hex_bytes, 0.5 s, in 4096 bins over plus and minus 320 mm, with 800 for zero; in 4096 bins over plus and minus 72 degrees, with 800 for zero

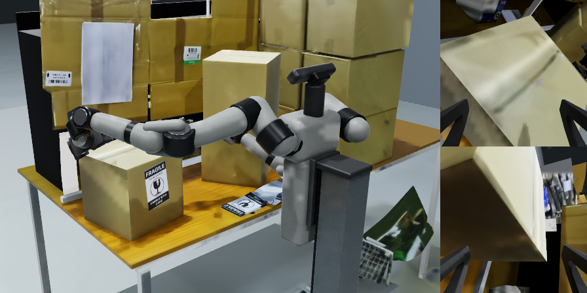R -170 630 1777, -89 27 -36, -35 -92 16, 89. L -394 571 1585, 22 48 85, 87 -49 6, 89. Camera 885, 0 34 94, 100 0 0

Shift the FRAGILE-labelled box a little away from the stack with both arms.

7D977081E8518027EB02D79A7E184A8087F17E9021
